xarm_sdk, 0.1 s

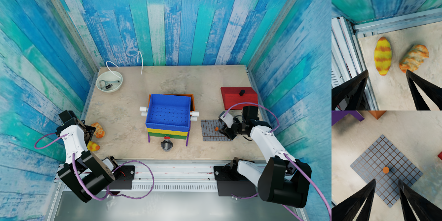R 224 -275 60, 36 35 -87, 71 -71 1, 43. L 145 458 85, 8 25 -96, 98 -18 4, 80. Camera -108 22 852, 49 3 -87, 1 -100 -2
right.set_servo_cartesian([224.5, -274.7, 60.2, 179.7, -29.8, 45.1])
right.set_gripper_position(403)
left.set_servo_cartesian([145.5, 457.6, 85.3, 177.7, -15.3, 80.5])
left.set_gripper_position(746)

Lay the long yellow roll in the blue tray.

right.set_servo_cartesian([224.5, -274.6, 60.4, 179.6, -29.8, 45.1])
right.set_gripper_position(413)
left.set_servo_cartesian([139.5, 461.8, 75.3, 179.7, -14.9, 80.8])
left.set_gripper_position(747)
